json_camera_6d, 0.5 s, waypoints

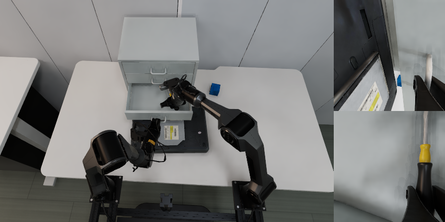R 38 -35 980, -11 21 97, 93 -33 17, 25. L -44 50 931, 22 -64 74, 9 -74 -67, 7. Camera 980, 0 -46 -89
{"right": {"position": [0.038, -0.035, 0.980], "rotation": [-0.358, -0.919, 0.164, 0.928, -0.330, 0.174], "gripper": 0.025}, "left": {"position": [-0.044, 0.050, 0.931], "rotation": [-0.972, -0.213, 0.100, 0.093, -0.739, -0.667], "gripper": 0.007}}

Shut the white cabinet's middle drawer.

{"right": {"position": [0.039, -0.032, 0.988], "rotation": [-0.358, -0.919, 0.167, 0.928, -0.330, 0.171], "gripper": 0.000}, "left": {"position": [-0.044, 0.050, 0.931], "rotation": [-0.972, -0.213, 0.100, 0.093, -0.740, -0.667], "gripper": 0.000}}
